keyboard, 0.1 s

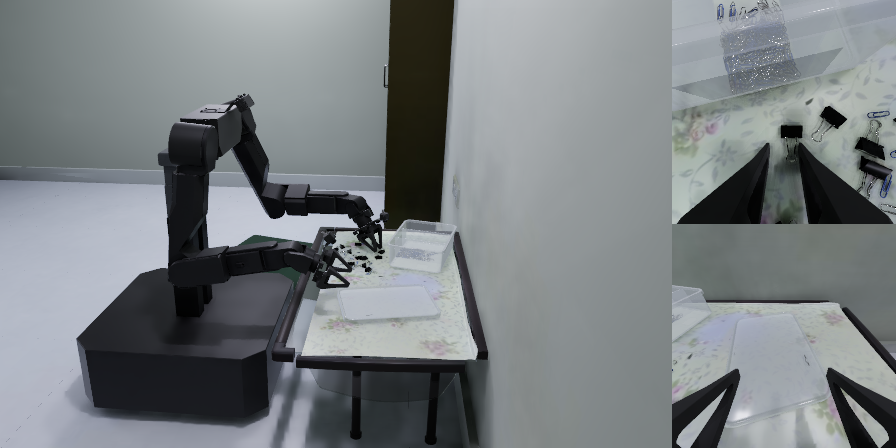R 31 723 1545, 92 37 -10, -10 -1 -99, 99. L 149 814 1985, 45 84 -30, -57 1 -82, 33. Camera 828, 0 34 94, 100 0 0

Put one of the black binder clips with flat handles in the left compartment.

L> a1 x1
